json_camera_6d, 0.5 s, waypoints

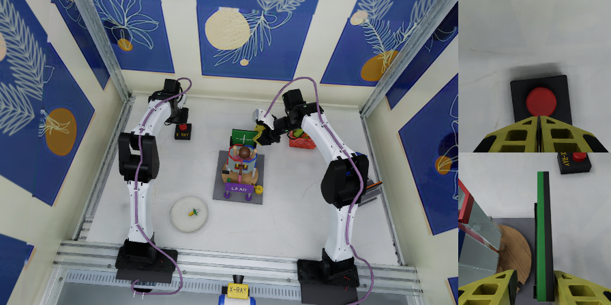R 97 -61 949, -77 27 57, 11 -84 54, 25. L -211 -140 1086, 3 12 99, 99 12 -5, 0. Camera 946, 2 -52 -85
{"right": {"position": [0.097, -0.061, 0.949], "rotation": [-0.626, -0.476, -0.617, 0.106, -0.837, 0.537], "gripper": 0.025}, "left": {"position": [-0.211, -0.140, 1.086], "rotation": [0.122, -0.986, 0.111, 0.992, 0.117, -0.048], "gripper": 0.000}}

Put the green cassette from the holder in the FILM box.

{"right": {"position": [0.095, -0.070, 0.948], "rotation": [-0.625, -0.464, -0.627, 0.114, -0.850, 0.515], "gripper": 0.026}, "left": {"position": [-0.211, -0.141, 1.086], "rotation": [0.122, -0.986, 0.110, 0.992, 0.117, -0.049], "gripper": 0.000}}
